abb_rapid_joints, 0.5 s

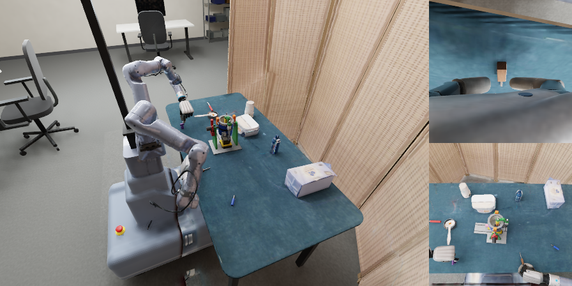R joints 43 -95 -53 -71 -106 100 -75, 210 -171 35, 56 14 -82, -23 97 1, 23, tips -8 109 108, -24 131 133, -28 82 82, -48 88 81, -64 89 70. L joints -44 -79 33 -43 127 96 -22, 224 283 66, -26 -3 -97, 10 -99 0, 25, tips -17 107 106, -2 129 134, 8 89 66, 27 85 67, 45 85 61. Camera 66 -923 873, 24 73 -65, 95 -32 -1
T_ROB_R: MoveAbsJ [43.4,-94.8,-52.6,-70.8,-106.4,99.9,-75.5], vmax, fine, tool0;
T_ROB_R: g_MoveTo 22.9;
T_ROB_R: Set_thumb [-7.7,109.0,108.4];
T_ROB_R: Set_index [-24.2,131.4,133.0];
T_ROB_R: Set_middle [-28.0,81.9,82.0];
T_ROB_R: Set_ring [-47.9,87.6,81.0];
T_ROB_R: Set_little [-64.2,89.4,69.9];
T_ROB_L: MoveAbsJ [-43.6,-79.1,33.1,-43.2,127.5,96.3,-22.1], vmax, fine, tool0;
T_ROB_L: g_MoveTo 25.5;
T_ROB_L: Set_thumb [-16.8,106.8,106.4];
T_ROB_L: Set_index [-2.1,129.1,134.4];
T_ROB_L: Set_middle [8.2,88.7,66.3];
T_ROB_L: Set_ring [27.2,85.5,67.2];
T_ROB_L: Set_little [45.0,84.7,60.8];

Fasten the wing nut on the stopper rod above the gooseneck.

T_ROB_R: MoveAbsJ [43.4,-94.8,-52.6,-70.8,-106.4,99.9,-75.4], vmax, fine, tool0;
T_ROB_R: g_MoveTo 30.2;
T_ROB_R: Set_thumb [-7.5,109.2,108.0];
T_ROB_R: Set_index [-24.2,130.9,132.9];
T_ROB_L: MoveAbsJ [-41.7,-82.0,32.9,-39.6,127.2,96.5,-22.2], vmax, fine, tool0;
T_ROB_L: g_MoveTo 26.2;
T_ROB_L: Set_thumb [-16.8,106.9,106.2];
T_ROB_L: Set_index [-2.1,128.9,134.4];
T_ROB_L: Set_ring [27.2,85.4,67.3];
